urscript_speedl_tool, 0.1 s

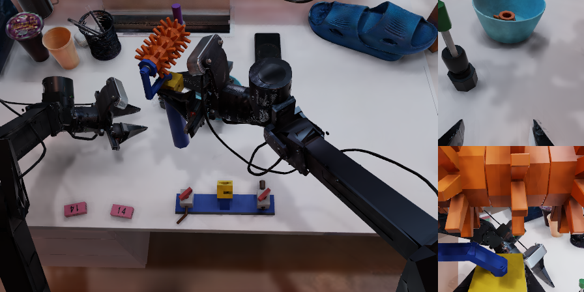R -98 537 393, -93 6 36, 37 19 91, 34. L -210 792 483, 82 48 30, 38 -7 -92, 50. Camera 843, -2 89 46, 100 3 0

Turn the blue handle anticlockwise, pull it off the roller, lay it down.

speedl(in_tool([-0.015, 0.060, -0.028, -0.16, -0.08, 0.40]), a=5) # right
rq_move(188) # right
speedl(in_tool([0.052, 0.119, -0.077, 0.20, -0.11, -0.20]), a=5) # left
rq_move(105) # left
